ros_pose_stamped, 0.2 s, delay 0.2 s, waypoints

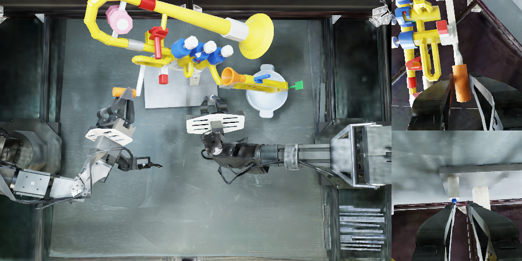R 154 -62 59, 70 7 -71, -7 100 2, 14. L 127 133 259, 89 -34 -32, -4 63 -77, 18. Camera 1 -5 857, 8 -2 -100, 0 -100 2
right_pose: {position: {x: 0.1542, y: -0.0621, z: 0.0588}, orientation: {x: -0.029, y: 0.923, z: 0.023, w: 0.382}}
right_gripper: {position: 0.0137}
left_pose: {position: {x: 0.1275, y: 0.1326, z: 0.2588}, orientation: {x: -0.237, y: 0.777, z: -0.357, w: 0.461}}
left_gripper: {position: 0.0177}

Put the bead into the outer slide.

right_pose: {position: {x: 0.1587, y: -0.0709, z: 0.0642}, orientation: {x: -0.024, y: 0.925, z: 0.013, w: 0.380}}
right_gripper: {position: 0.0132}
left_pose: {position: {x: 0.1275, y: 0.1327, z: 0.2586}, orientation: {x: -0.237, y: 0.775, z: -0.360, w: 0.462}}
left_gripper: {position: 0.0000}
